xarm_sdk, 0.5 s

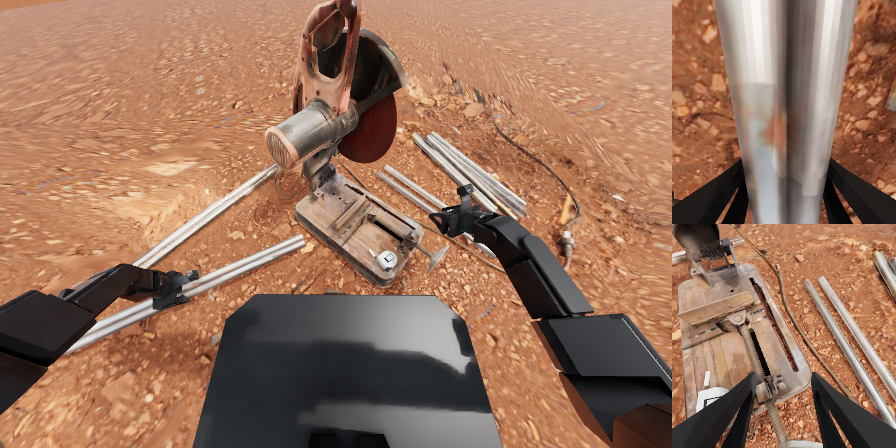R 541 -299 287, 70 33 -64, 42 -91 -1, 50. L 329 549 96, 2 -6 -100, -89 -45 1, 54. Base. Camera 217 24 787, 49 0 -87, 1 -100 0
right.set_servo_cartesian([541.3, -299.3, 286.5, -179.1, -50.5, 24.1])
right.set_gripper_position(422)
left.set_servo_cartesian([328.5, 549.4, 95.9, 179.6, -3.6, -63.0])
left.set_gripper_position(461)
base.move(0.0, 0.0, 0.0)

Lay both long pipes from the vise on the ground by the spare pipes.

right.set_servo_cartesian([541.3, -299.3, 286.6, -179.1, -50.6, 24.1])
right.set_gripper_position(427)
left.set_servo_cartesian([333.5, 552.6, 55.6, 180.3, -3.1, -61.9])
left.set_gripper_position(118)
base.move(0.0, -0.3, 0.0)
